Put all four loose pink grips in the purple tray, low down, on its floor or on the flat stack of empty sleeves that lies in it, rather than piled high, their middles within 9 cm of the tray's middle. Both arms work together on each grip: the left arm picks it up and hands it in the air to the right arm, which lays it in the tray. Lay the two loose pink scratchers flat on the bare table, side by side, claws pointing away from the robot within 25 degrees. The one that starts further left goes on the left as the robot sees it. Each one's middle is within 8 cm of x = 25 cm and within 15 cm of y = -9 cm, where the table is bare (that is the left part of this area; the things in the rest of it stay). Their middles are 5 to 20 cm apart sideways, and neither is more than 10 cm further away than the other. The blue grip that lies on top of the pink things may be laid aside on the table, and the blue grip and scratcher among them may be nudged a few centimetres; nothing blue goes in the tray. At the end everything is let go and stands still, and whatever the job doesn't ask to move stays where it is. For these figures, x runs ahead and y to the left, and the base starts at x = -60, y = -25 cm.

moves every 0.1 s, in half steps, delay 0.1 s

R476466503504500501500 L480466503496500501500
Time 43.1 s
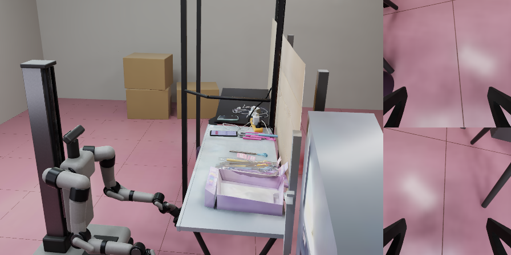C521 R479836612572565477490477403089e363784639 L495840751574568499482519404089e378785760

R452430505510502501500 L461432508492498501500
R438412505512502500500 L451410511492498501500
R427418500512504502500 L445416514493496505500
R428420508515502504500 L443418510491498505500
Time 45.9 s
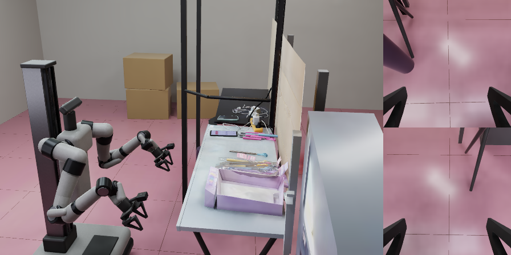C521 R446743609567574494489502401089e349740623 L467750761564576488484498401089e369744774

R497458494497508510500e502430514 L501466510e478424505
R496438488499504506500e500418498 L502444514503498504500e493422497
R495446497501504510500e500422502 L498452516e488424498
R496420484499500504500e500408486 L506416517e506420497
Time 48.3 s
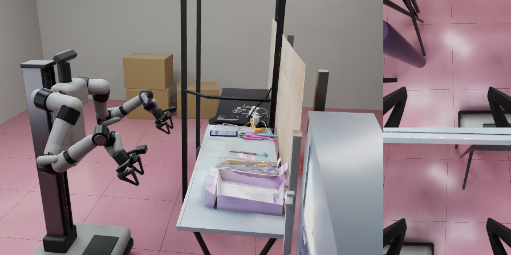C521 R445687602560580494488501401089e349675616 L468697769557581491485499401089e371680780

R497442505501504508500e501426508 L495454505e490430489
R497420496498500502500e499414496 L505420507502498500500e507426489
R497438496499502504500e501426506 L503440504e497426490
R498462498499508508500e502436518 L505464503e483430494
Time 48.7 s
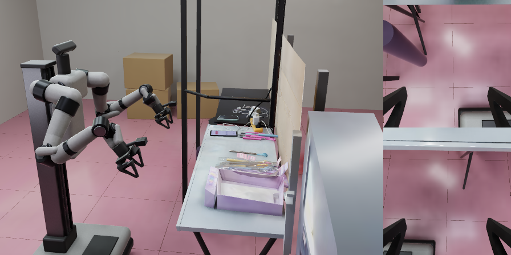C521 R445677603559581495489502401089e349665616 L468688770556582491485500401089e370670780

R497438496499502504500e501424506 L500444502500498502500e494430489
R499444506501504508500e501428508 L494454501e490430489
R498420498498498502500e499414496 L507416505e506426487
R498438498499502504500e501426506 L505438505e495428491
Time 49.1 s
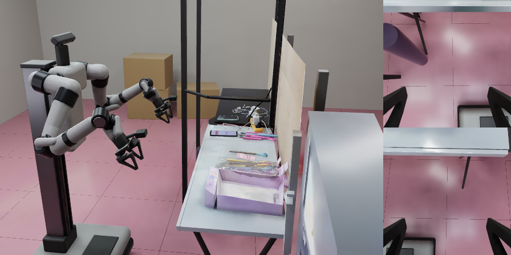C521 R445669602558581495489502401089e349655616 L467680769554583491485499401089e370660780

R498460500497506508500e504436518 L503464504e483430494
R497442496499504504500e503428510 L501448504500498502500e492430489
R499448504501504506500e504430512 L496458501e491430491
R498426498498500502500e502420500 L505426503e502426488
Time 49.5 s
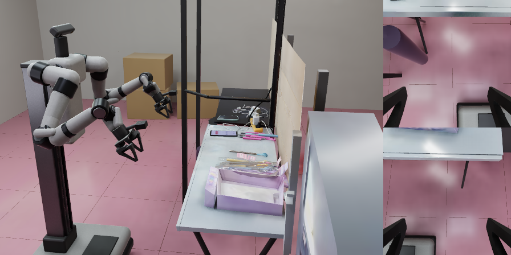C521 R445660602557582495489502401089e349645616 L467672769554584491485499401089e370650780

R498442498499506508500e501428508 L503446504e491428491
R496468503499506508500e502450512 L503470504e489448491
R498484498499506506500e502470512 L503486504e491468491
R499488506 L496494499
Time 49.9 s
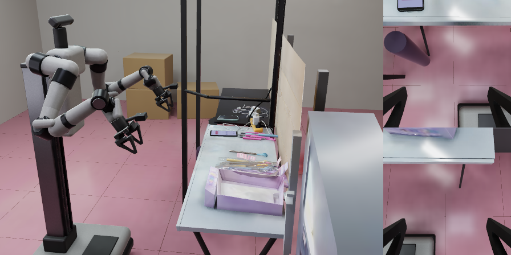C521 R445652602556583493487501401089e349636617 L468665770554584492486500401089e370641780

R496494501 L500492498e502498498
Le506506497
hold
hold
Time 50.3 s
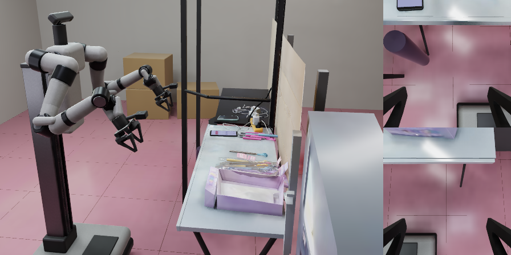C521 R445651602555583494486501401089e350634618 L468664770554584492486499401089e369639779

hold
hold
hold
hold
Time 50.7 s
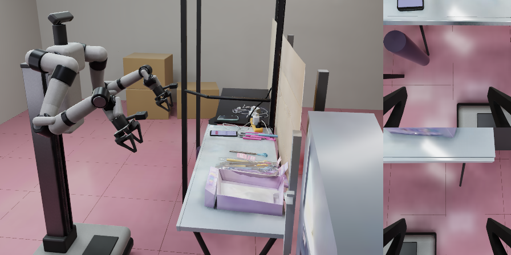C521 R445651602555583493486501401089e350634618 L468664770554584492486499401089e369639779

B505501500
B510501500
B515501501
B518502501
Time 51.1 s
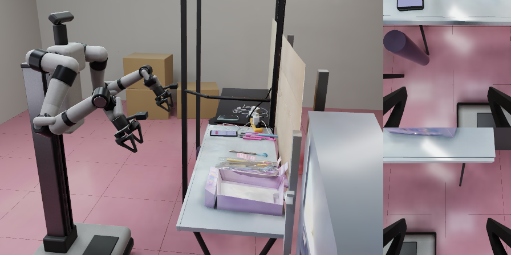C521 R445652602555583493486501401089e351634618 L469665770554584492486499401089e370639778

B519502501
B519502500
B519502500
B519502501
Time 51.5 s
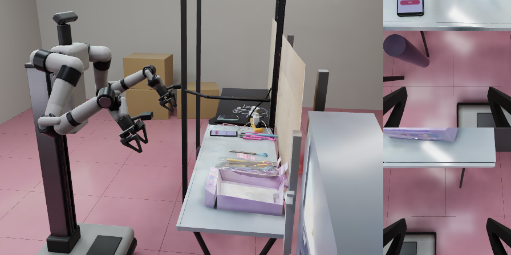C521 R450652601555583493486501401089e356634618 L474665770554584492486499401089e374639778

B519502501
B519502500
B519502500
B519502501
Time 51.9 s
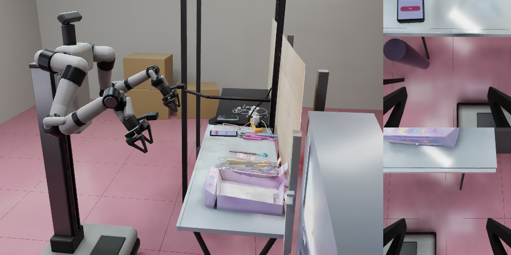C521 R455652601555583493486501401089e361634617 L479665769554584492486499401089e379639778

B519503501
B519503501
B519503501
B519502501
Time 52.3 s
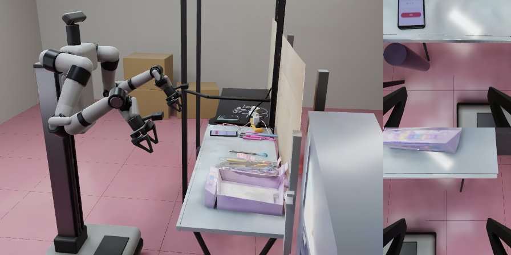C521 R461652601555583493486501401089e366634617 L484665769554584492486499401089e384639778

B519502501
B518502501
B518502501
B518502500
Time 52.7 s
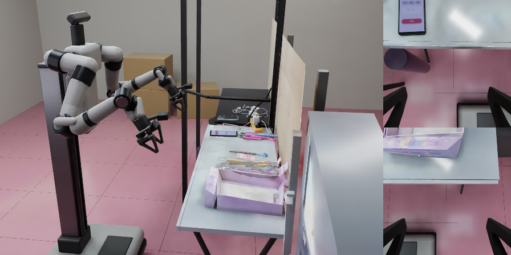C521 R466652601555583493487501401089e371634617 L489665769554584492487499401089e389639777

B519502500
B519502501
B519502501
B519502501
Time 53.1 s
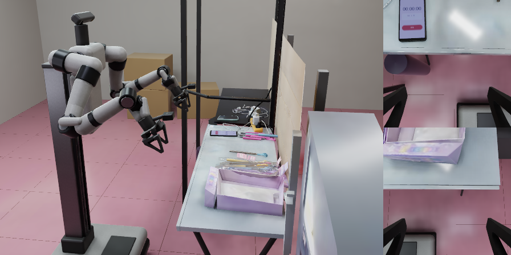C521 R471652601555583493487501401089e376634616 L494665769554584492487499401089e394639777

B519502501
B519502501
B519502501
B519503500
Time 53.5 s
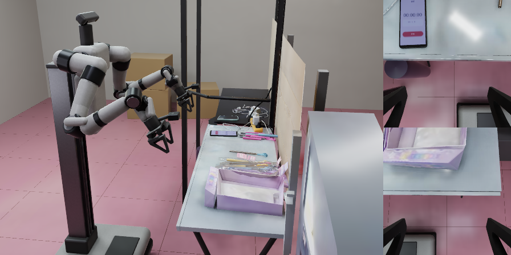C521 R476652601555583494487501401089e381634616 L499665769554584492487499401089e399639777

B519503500
B519503501
B519502501
B519502501
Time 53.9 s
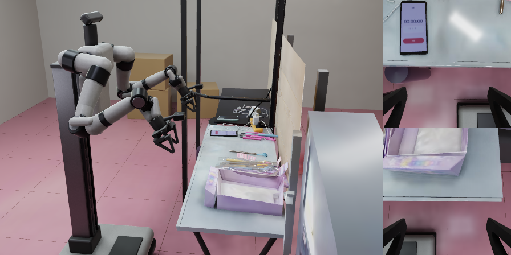C521 R481652601555583494487501401089e386634616 L504665769554584492487499401089e404639777

B519502501
B519502501
B519502500
B519502501
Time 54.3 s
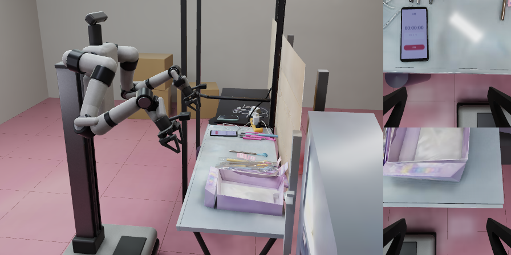C521 R487652601555583494487501401089e392634616 L509665769554584492487499401089e409639776

B519502501
B519502500
B519502500
B519502501
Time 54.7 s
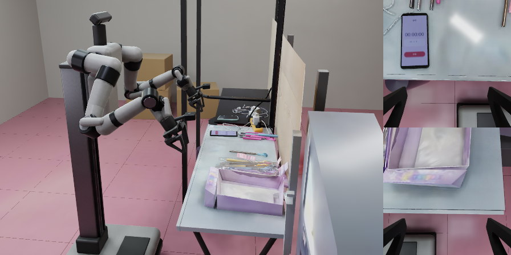C521 R492652600555583494487501401089e397634615 L514665769554584493487499401089e414639776

B519502501
B519502501
B519502501
B519503501
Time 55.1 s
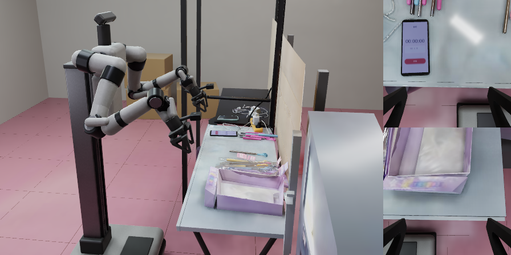C521 R497652600555583494487501401089e402634615 L518665769554584493487499401089e419639776

B519503501
B519503501
B519502501
B518502500
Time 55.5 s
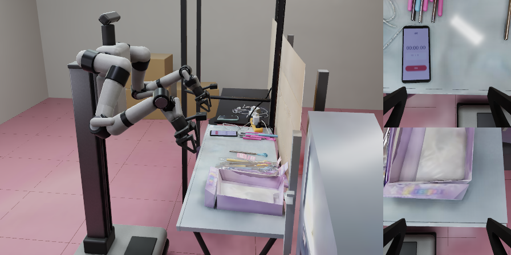C521 R502652600555583494487501401089e407634615 L523665769554584493487499401089e424639776

B518502500
B519502501
B519502501
B519502501
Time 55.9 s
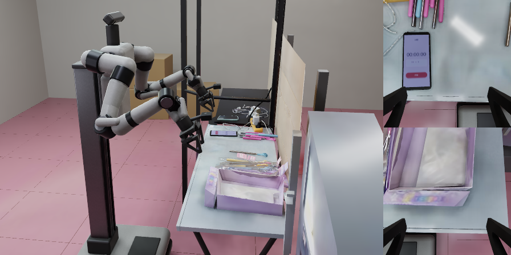C521 R507652600555583494488501401089e412634615 L528665769554584493488499401089e429639776

B519502501
B519502501
B519502501
B519502500
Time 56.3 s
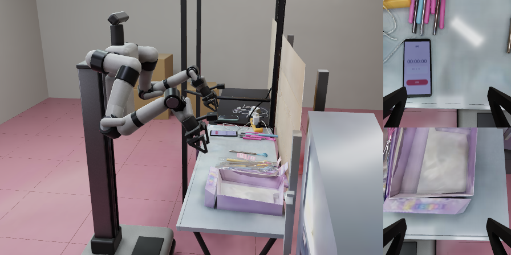C521 R513652600555583494488501401089e418634615 L533665769554584493488499401089e434639775

B519502500
B519502501
B519502501
B519502501
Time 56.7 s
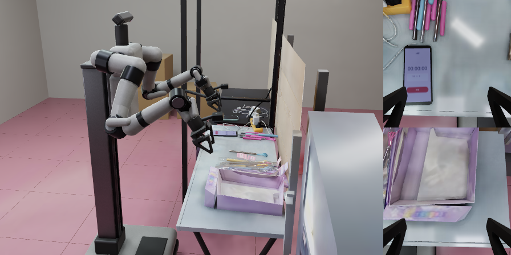C521 R518652600555583494488501401089e423634614 L538665768554584493488499401089e439639775

B519503501
B519503501
B519503501
B519502500
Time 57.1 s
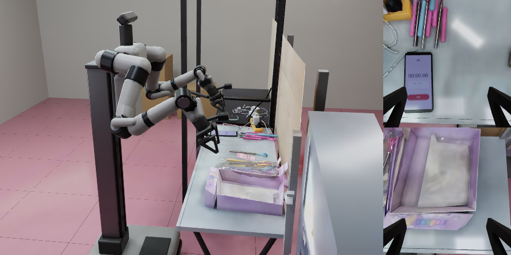C521 R523652600555583494488501401089e428634614 L543665769554584493488499401089e444639775

B519502500
B519502501
B519502501
B519502501
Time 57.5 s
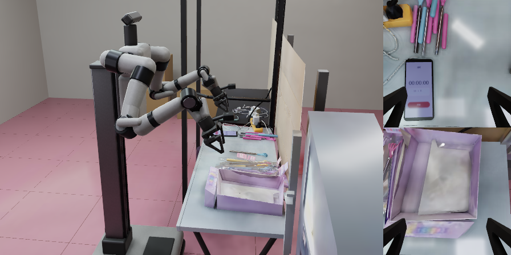C521 R528652600555583494488501401089e433634614 L548665768554584493488499401089e449639775

B519502501
B518502501
B518502500
B518502500
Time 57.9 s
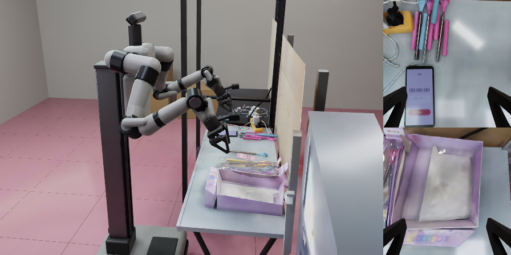C521 R533652600555583494488501401089e438634614 L553665768554584493488499401089e454639775

B519502501
B519502501
B519502501
B519502500
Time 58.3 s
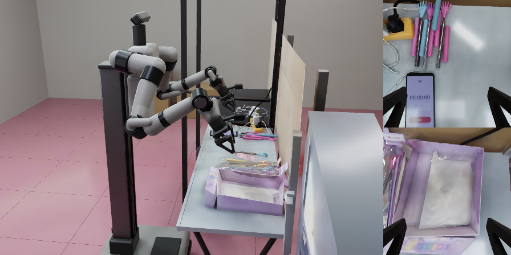C521 R538652600555583494488501401089e443634614 L558665768554584493488499401089e458639774

B519502500
B519503501
B519503501
B519503501
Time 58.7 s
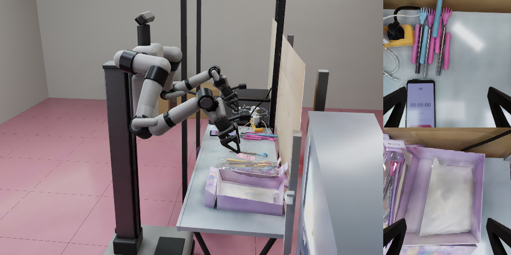C521 R544652600555583494489501401089e448634613 L563665768554584493489499401089e463639774

B519502501
B519502501
B519502501
B519502500
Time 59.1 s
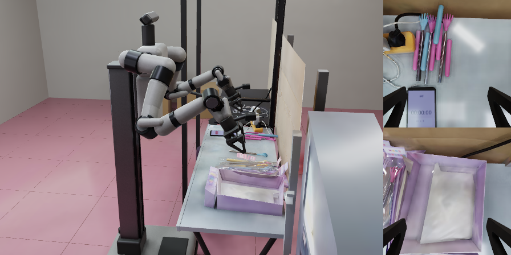C521 R549652600555583495489501401089e454634613 L568665768554584493489499401089e468639774

B519502500
B519502501
B519502501
B519502501
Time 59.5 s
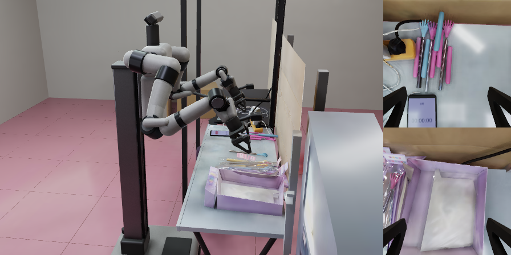C521 R554652600555583495489501401089e459634613 L573665768554584493489499401089e473639774

B519502501
B514502500
B509501500
hold
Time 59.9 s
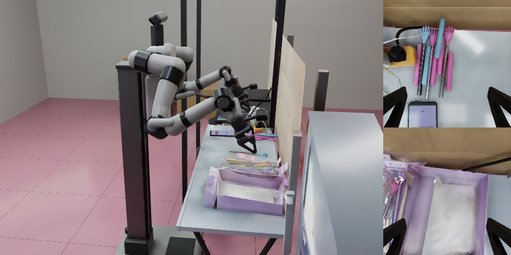C521 R559652600555583495489501401089e463634613 L578665768554584493489499401089e478639774

hold
hold
hold
L515524506501504506483
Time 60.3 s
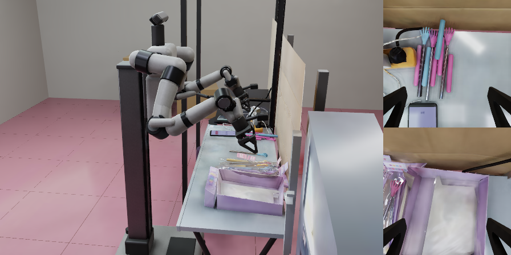C521 R559652600555583495489501401089e464634613 L578665768554584493489499401089e479639774

L530548515503508510483
L526538521505506506492
L529530523504508504475
L536544518503510506475
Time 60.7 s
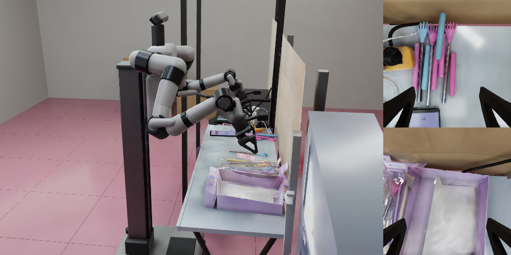C521 R560652600555583495489501401089e464634613 L582673770549587491485499401065e482635778

L539554528503510510488
L526528521503506506500
L528522519504504502482
L533534510504506502481
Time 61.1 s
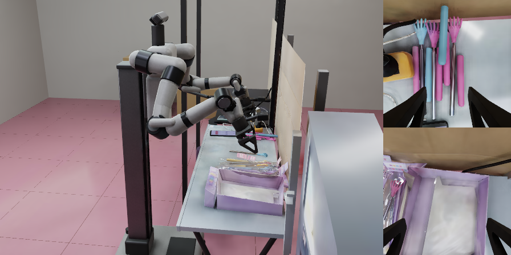C521 R560652600555583495489501401089e464634613 L588683773544589489479498402041e488629782

L527542511503506506490e539470504
L523528512
L523510512502502500500
L519508504
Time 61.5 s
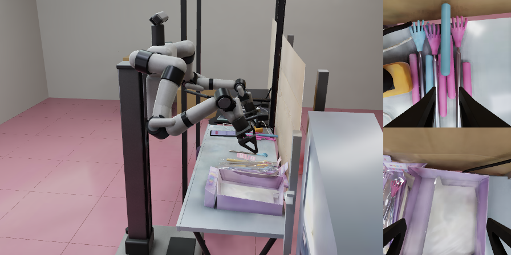C521 R560652600555583495489501401089e464634613 L592691774540591489476499403025e494625782

L513514495
L509516491
L507514491
L511508495
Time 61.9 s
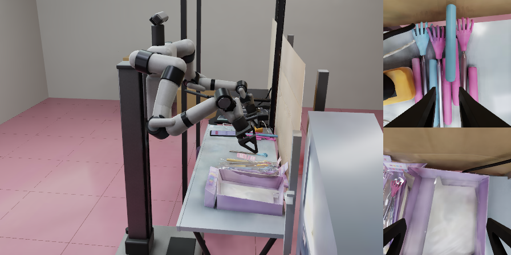C521 R560652600555583495489501401089e464634613 L594694775540591490476500403025e497624781

L511508493
L509508493
L507506493
L504502498
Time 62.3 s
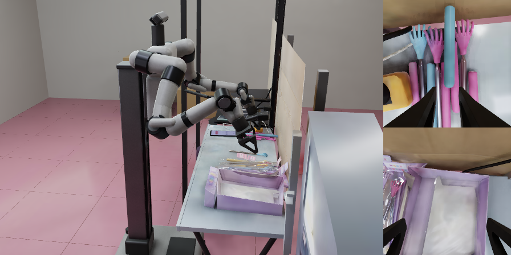C521 R560652600555583495489501401089e464634613 L595696774540591490476500403025e498625779

L504498498
L504498500
L504498500
L504498500
hold
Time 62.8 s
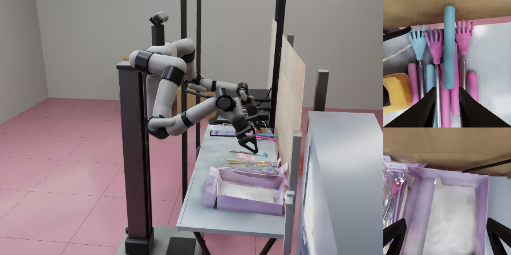C521 R560652600555583495489501401089e464634613 L595697774540591490476500403025e498625779

hold
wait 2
L510508495
L517518490
L515512488498502500500
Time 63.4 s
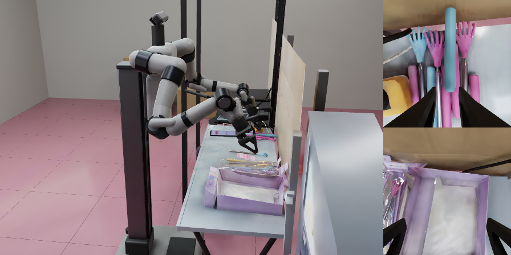C521 R560652600555583495489501401089e464634613 L596698774541591490476500403025e499625778

L513510493
L512512501
L506512499
L505510493
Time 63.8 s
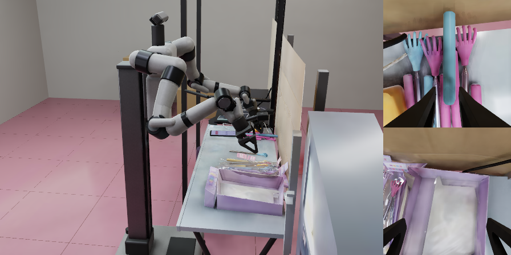C521 R560652600555583495489501401089e464634613 L599702772540591489475499403025e503624775

L508508497
L508508497
L506508497
L504508498
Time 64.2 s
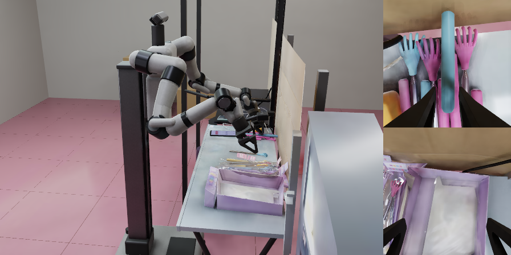C521 R560652600555583495489501401089e464634613 L600704772540591489475499403025e504624774

L504506498
L504504500
hold
hold
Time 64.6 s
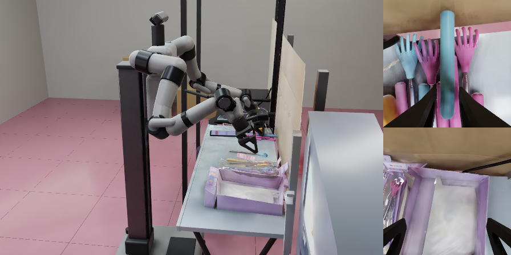C521 R560652600555583495489501401089e464634613 L600705772540591489475499403025e505624772

L500498500500500500495
L500498500502500500495
L500498500502500500492
L500498500500500500492
